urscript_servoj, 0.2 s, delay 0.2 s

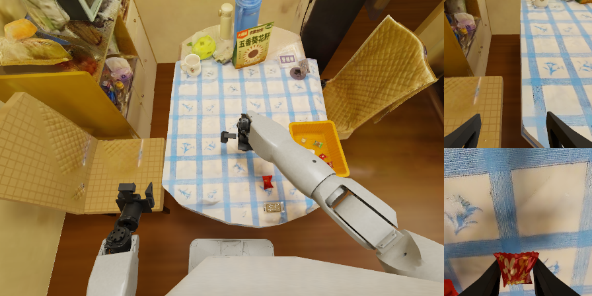R joints -27 -12 50 60 48 -36 67, 550 -40 78, 1 -1 -100, 100 -6 1, 30. L joints -40 7 11 -108 10 7 8, 348 344 188, 89 0 -47, 0 -100 0, 61. Torso joints -89. Base. Head 0 66. Camera 161 59 959, 40 0 -92, 0 -100 0
servoj([-0.4626, -0.2166, 0.8717, 1.0557, 0.8400, -0.6362, 1.1743]) # right
rq_move(171) # right
servoj([-0.6985, 0.1276, 0.1985, -1.8814, 0.1661, 0.1212, 0.1463]) # left
rq_move(82) # left
set_torso([-0.089])
set_base([0.000, 0.000, 0.0000])
set_head([0.0000, 1.1588])

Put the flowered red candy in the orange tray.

servoj([-0.4411, -0.2968, 0.8009, 1.1182, 0.8538, -0.5805, 1.2158]) # right
rq_move(185) # right
set_base([0.000, 0.000, 0.0001])
set_head([0.0000, 1.1604])
